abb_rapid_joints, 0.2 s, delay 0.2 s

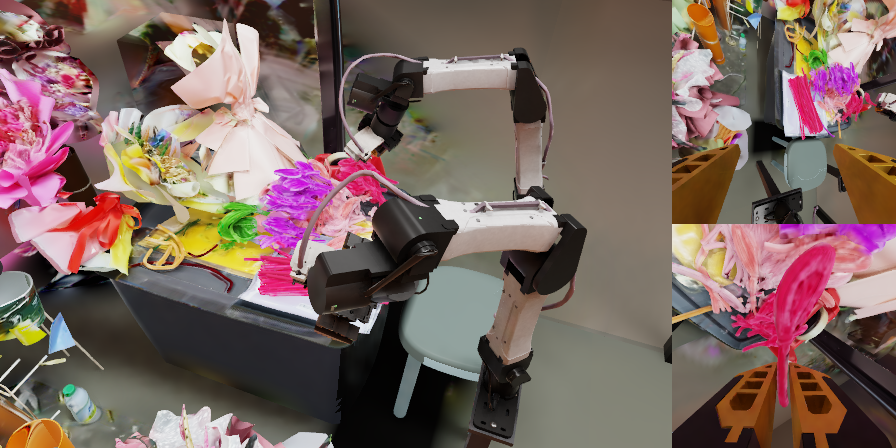R joints 13 104 97 -66 19 -63, 407 -194 191, 35 -25 -90, 88 -25 41, 9. L joints 43 92 109 -94 40 30, 288 351 320, 56 -35 -75, 1 -90 43, 94. Camera 99 824 931, 27 -68 -68, -93 -36 -1
T_ROB_R: MoveAbsJ [12.8,103.8,96.9,-65.6,19.5,-62.6], vmax, fine, tool0;
T_ROB_R: g_MoveTo 9.2;
T_ROB_L: MoveAbsJ [42.9,92.1,108.6,-93.7,40.1,30.0], vmax, fine, tool0;
T_ROB_L: g_MoveTo 94.0;

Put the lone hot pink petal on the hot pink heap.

T_ROB_R: MoveAbsJ [5.3,105.6,101.1,-62.9,16.2,-71.4], vmax, fine, tool0;
T_ROB_R: g_MoveTo 0.0;
